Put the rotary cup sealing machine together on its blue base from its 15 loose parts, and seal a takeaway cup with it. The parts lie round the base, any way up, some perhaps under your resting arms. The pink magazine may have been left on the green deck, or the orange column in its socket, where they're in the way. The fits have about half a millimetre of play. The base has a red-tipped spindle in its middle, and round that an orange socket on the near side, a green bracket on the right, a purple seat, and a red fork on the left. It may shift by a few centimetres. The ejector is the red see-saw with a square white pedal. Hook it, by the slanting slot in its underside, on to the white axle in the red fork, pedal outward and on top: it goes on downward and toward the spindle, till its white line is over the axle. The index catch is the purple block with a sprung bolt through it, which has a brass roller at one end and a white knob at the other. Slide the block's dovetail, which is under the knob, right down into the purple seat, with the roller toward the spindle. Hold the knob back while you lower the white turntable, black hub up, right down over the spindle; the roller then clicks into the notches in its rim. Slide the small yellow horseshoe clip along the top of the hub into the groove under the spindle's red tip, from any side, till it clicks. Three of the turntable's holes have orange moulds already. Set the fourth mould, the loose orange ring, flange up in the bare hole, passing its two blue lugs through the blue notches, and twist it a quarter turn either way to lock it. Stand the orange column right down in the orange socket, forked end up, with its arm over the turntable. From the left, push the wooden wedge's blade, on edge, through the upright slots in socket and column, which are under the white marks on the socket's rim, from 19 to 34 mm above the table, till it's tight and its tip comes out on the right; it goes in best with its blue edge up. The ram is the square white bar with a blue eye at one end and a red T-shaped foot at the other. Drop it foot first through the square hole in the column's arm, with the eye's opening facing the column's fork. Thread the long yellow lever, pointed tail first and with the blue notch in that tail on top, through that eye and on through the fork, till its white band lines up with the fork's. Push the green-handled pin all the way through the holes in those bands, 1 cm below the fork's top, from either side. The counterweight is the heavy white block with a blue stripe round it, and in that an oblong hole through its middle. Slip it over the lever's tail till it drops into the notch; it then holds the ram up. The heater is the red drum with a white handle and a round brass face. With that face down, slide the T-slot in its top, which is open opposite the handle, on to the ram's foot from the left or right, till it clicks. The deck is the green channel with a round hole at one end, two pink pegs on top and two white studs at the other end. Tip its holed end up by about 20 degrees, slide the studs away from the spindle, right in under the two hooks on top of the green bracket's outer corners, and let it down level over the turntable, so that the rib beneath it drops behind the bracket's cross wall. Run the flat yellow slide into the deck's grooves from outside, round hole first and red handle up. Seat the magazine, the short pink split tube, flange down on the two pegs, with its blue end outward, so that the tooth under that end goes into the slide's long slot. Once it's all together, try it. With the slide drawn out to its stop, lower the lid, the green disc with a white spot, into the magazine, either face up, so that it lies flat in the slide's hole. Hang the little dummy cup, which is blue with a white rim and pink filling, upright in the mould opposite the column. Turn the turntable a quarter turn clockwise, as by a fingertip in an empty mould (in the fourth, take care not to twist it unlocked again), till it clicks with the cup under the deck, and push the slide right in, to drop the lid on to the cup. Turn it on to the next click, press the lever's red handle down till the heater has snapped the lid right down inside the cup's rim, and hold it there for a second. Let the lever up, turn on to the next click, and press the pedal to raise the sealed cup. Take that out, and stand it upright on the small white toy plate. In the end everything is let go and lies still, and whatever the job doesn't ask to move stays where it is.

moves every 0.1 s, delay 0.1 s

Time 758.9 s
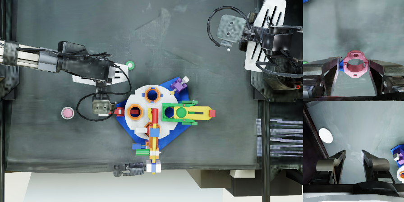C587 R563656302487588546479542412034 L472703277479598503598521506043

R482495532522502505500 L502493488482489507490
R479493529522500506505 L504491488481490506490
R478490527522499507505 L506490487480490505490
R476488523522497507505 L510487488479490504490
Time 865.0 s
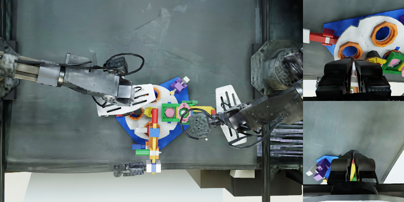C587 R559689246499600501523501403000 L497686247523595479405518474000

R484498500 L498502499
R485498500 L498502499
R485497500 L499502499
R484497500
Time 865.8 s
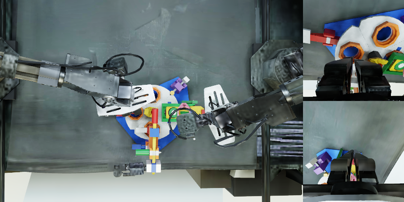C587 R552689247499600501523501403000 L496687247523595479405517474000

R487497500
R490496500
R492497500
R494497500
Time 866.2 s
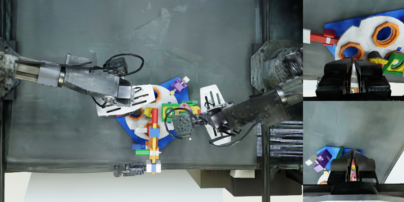C587 R550689247499600501523501403000 L496687247523595479405517474000

R494497500
R494496500
R494497501
R495497501
R495497501
R495497501
R495497501
R495497501
R494497500
R495497501
R495497501
R495498501
R495497500
R495497500
R501487501
R507477501
R507476501
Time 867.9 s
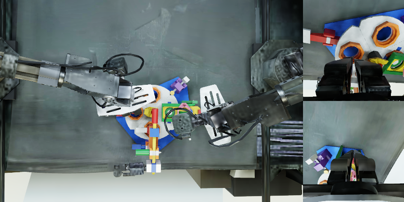C587 R550687247499600501523501403000 L496687247523595479405517474000

R505481500
R502488499
R501493498
R501494499
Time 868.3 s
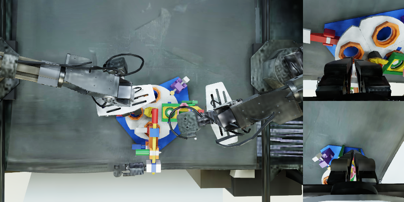C587 R551682247499600501522501403000 L496687247523595479405517474000

R501495500
R502489508500502501500
R503483516500503502500
R506477525499505502500
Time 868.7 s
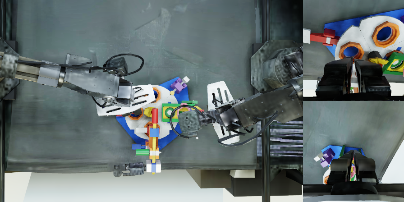C587 R552679249498600501521501402000 L496687247523595479405517474000

R509475530499506502500
R510478528500506502500
R514480528500506501500 L500505500
R518480529500505501500 L500511500
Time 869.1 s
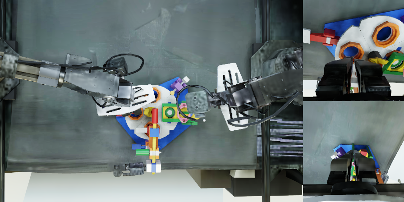C587 R554670259494600499514500401000 L496687247523595479405517474000

R519481529500505500500 L499514500
R521482528500506500500 L499514500
R523483527500507500500 L500512500
R523485524500506500500 L500511500
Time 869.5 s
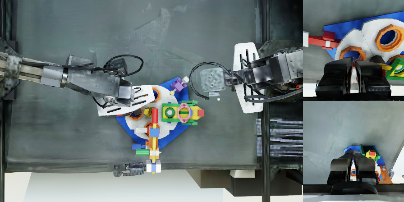C587 R559663268492600500508501400000 L496691247523595479405517473000

R516491517500504500500 L500508501
R515495512500503499500 L500507501
R516497510500503499500 L500506501
R515497510500503499500 L499506500
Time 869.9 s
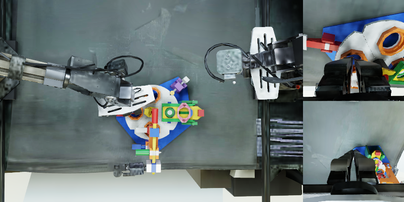C587 R565658274489599500503501400000 L496693247523595479405517473000

R513498509500503498500 L499505500
R511499507 L499504500
R510500505 L500504501
R508500504500501499500 L500503501
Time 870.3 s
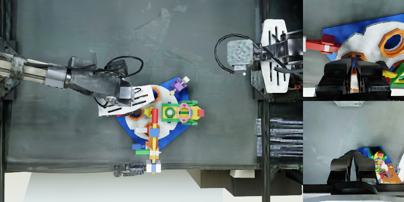C587 R569655277488599501500501400000 L496695247523595479405517473000

R508500504 L500503500
R508501505500502498500 L500503500
R507502505 L500503500
R505503503
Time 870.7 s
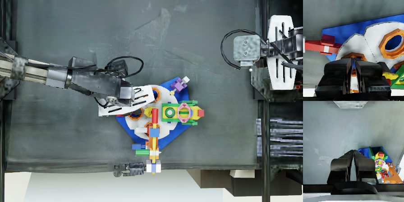C587 R571654279488599501499501400000 L497695247523595479405517473000

R503504501
R502504500
R502504499
R502504499
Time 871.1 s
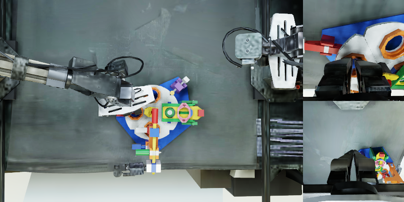C587 R571654279488599501498501400000 L496696247523595479405517473000

R501504499
R501504499
R501504499
R501504499
R501504499
R501504499
R501504500
R501503500
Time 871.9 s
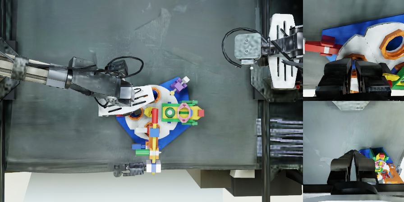C587 R572654279489599501498501400000 L496696247523595479405517474000

hold
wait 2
L501500508
L503499514
L506500521
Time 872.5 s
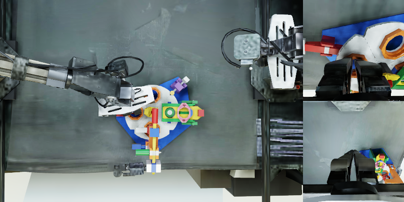C587 R572655279490599501498501400000 L496696247523595478405517475000

L509500525
L513500527
L517500529
L520499529501497500500
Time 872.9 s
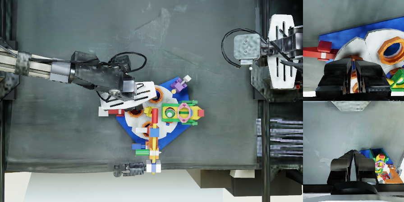C587 R572655279490599501498501400000 L499697253522595478404516475000

L521497522
L521496514
L520496511
L518495510
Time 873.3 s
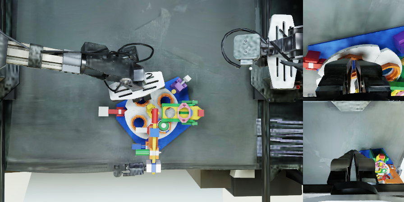C587 R572655279490599501498501400000 L504697257521595478404515475000

L513496508
L512495507
L512495507
L514494506
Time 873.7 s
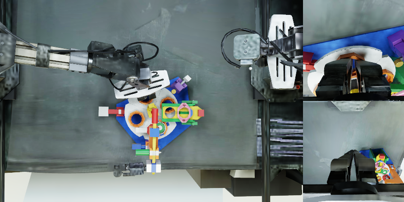C587 R572655279490599501498501400000 L507697258521595478404515475000

L514494505
L514494505
L511493504
L508494504
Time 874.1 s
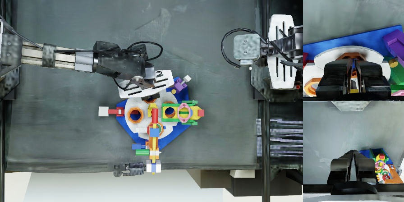C587 R572655279490599501498501400000 L509697258521595478404515475000

L507493505
L507493505
L506493505
L506493505
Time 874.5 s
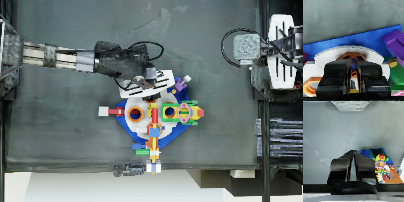C587 R572655279490599501498501400000 L510698258521595478404515476000

L506494505
L505495504
L504495503
L504496503
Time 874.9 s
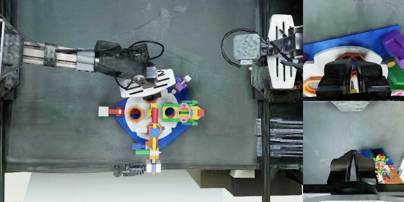C587 R572655279490599501498501400000 L510697259521595479404516475000

L504495503
L504495503
L504495502
L503496502
L504496502
L504496502
L504496502
L504496502
L504496502
L503497503
L502497503
L500499502
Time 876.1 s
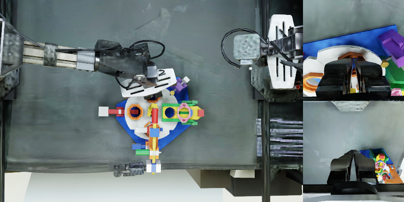C587 R572655279490599501498501400000 L511696259522595479405516475000

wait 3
L501499500
L503499500
L503499500
hold
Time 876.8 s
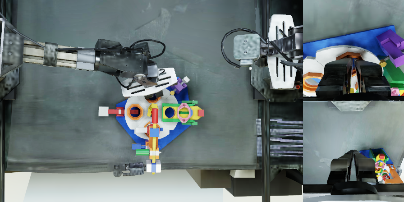C587 R572655279490599501498501400000 L512696259523595479405517474000

hold
hold
R488495498501492500514 L495489500
R477490495501484499505 L491476501
R467487491502479500500 L492470501
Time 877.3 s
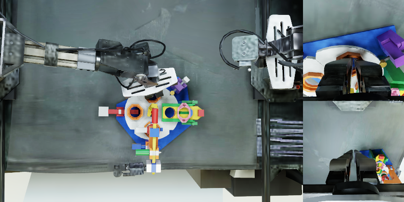C587 R570654279491600501504501400005 L511695259522595479405516474000

R465486490502478500500 L495470501
R464486488501477500505 L497479501
R463487488501478500505 L499484501
R463489487501478501505 L500487500
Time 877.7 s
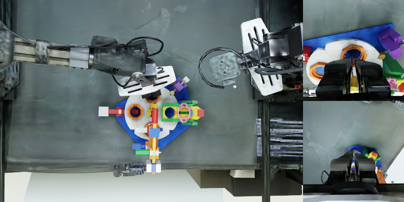C587 R559651275493600501531503405001 L509689260521596479405515474000

R464490485501478501505 L499488499
R464492484501478501505 L492487497
R464492483501477501505 L485485494
R466494484500479501505 L471485491
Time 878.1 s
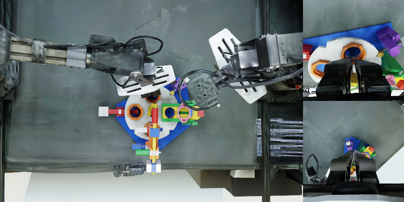C587 R546651270495600500556503417002 L508687260522595479405516474000

R470495484500481501505 L462486487
R476495487500486502500 L464488485
R478495486500486502500 L463490485
R477495485500485502500 L459492487
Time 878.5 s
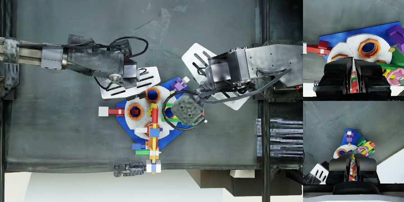C587 R537652266497600500573503431004 L498683257523595479405517473000

R477496486500485502500 L457493487
R477496485500485502500 L457495489
R477497484500485502500 L455498489
R478497484499485502500 L456500491
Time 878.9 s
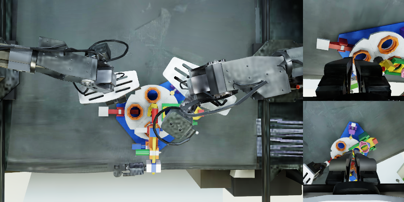C587 R528654260498600500585502448004 L483680254523595479405517473000

R476499481499482501500 L470502493
R472501478499480501500 L484502495
R473502476499480502500 L491504496
R477502477499482502500 L494504497
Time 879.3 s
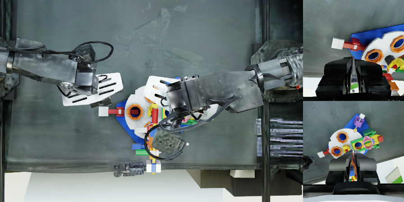C587 R519657254500600500595500469004 L477679254524595479405518473000

R481499481499485502500 L494504496
R488495487499491502500 L494503496
R490494489499493503505 L494504496
R491494490499493503505 L494504496
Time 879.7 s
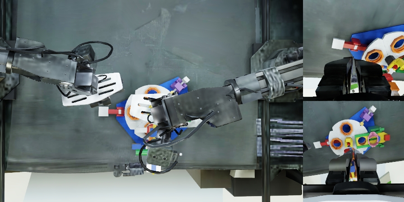C587 R514661249501600500598499482005 L477679254524595479405518473000

R491494490499493503500 L494504496
R493493491499493503500 L495503496
R493492492498494503500 L494504496
R493492492499495503500 L496502497
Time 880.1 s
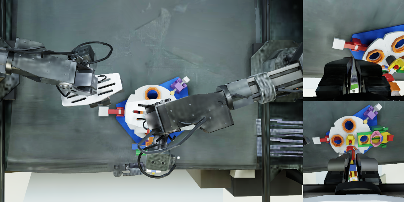C587 R512662247501600501599499490007 L477679253523595479405517473000

R493492492499495503500 L496502498
R494492491499495503500 L497503498
R496490493498496503500 L497503498
R498488496498498503500 L496503498
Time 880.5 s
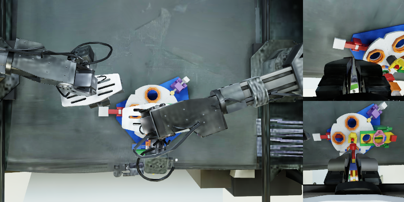C587 R510664245502600501600499495007 L477679253523595479405517473000

R499487497498499503500 L496503498
R499487497498500503500 L497502497
R499487497498500503500 L497502497
R499487497498500503500 L497502497
R499488498499500503500 L498502498
R499487498499500503500 L497502498
R500487498498499503500 L497502498
R500487498498499503500 L497502498
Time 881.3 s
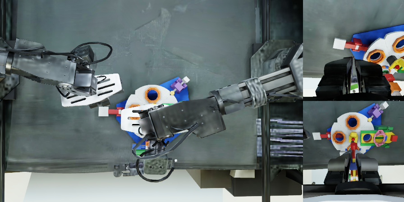C587 R510664245502600501600498496007 L476680253523595479405517473000

R500487498498500503500 L497502498
R500487498499500503500 L497502498
R500487498499500503500 L497502498
R499493498498500504500 L498502498
R499500497498500503500 L498502498
R501504498499500503500 L498502499
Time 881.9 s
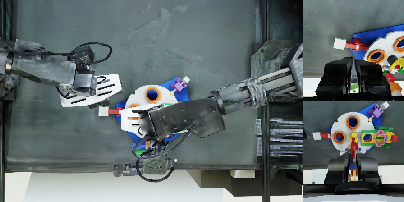C587 R510665245501600500600499496007 L476680253523595479405517474000

R502506499
R502505499 L498501499
R501503499
R501502499
